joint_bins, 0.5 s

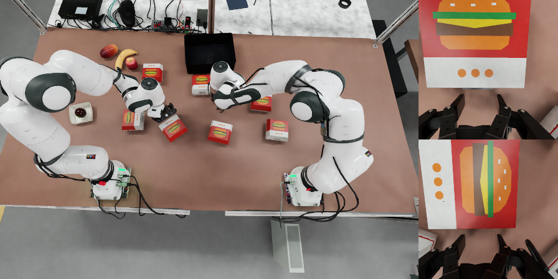R joints 32 40 15 -102 -14 141 119, 439 -39 26, -2 0 -100, -89 -46 2, 60. L joints 2 16 -35 -149 30 160 82, 339 267 24, 0 0 -100, -62 78 0, 59. Camera -143 -2 1133, 30 0 -95, 3 -100 1

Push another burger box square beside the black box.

127 129 129 128 127 128 129 172 128 129 128 128 128 128 128 167
